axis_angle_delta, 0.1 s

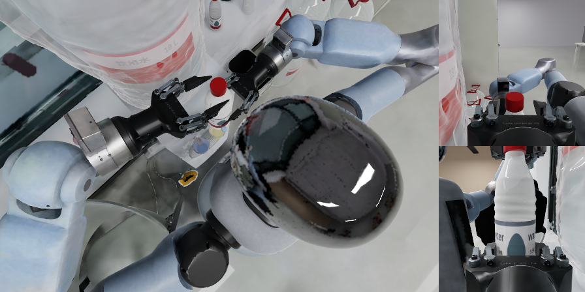R 209 -41 921, 0 100 -9, 100 0 -1, 59. L 206 -41 1073, -16 -95 -27, -99 16 0, 57. Camera 75 80 1467, 13 -12 -98, -70 -71 0

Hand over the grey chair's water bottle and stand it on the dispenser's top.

right position: 0.7 -4.0 0.1; rotation: 0.00 -0.09 -1.00 5.0; gripper: 1.9
left position: 0.9 4.6 0.0; rotation: -0.11 0.31 0.94 0.3; gripper: 5.8
